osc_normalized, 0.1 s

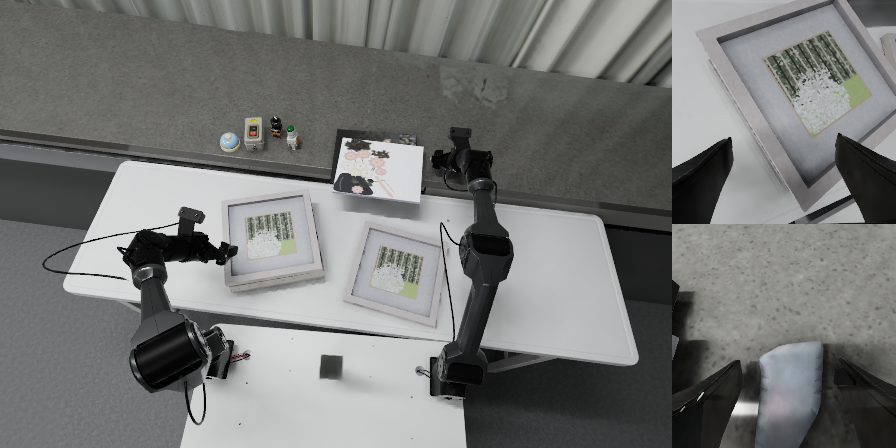R 609 -317 112, 65 -2 -76, -3 -100 0, 70. L 245 310 154, 46 -34 -82, -29 -93 22, 85. Camera -110 6 1001, 46 1 -89, 7 -100 2

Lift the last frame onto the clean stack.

[-0.006, 0.001, 0.008, 0.000, 0.000, 0.000, -0.40, 0.000, 0.000, 0.000, 0.000, 0.000, 0.000, -0.71]
